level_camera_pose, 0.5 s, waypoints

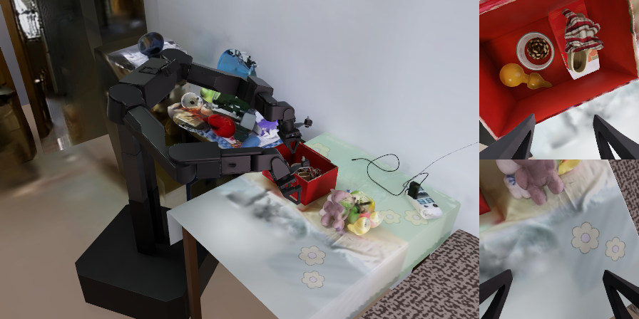R 191 1029 1280, 44 89 -5, 22 -16 -96, 99. L 211 1028 1591, 17 98 -9, 27 -14 -95, 61. Camera 1230, 0 56 83, 100 0 0
R548757570544589495522484404099 L553757648517598491527486405061

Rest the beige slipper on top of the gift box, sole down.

L553757648517598491527486405062
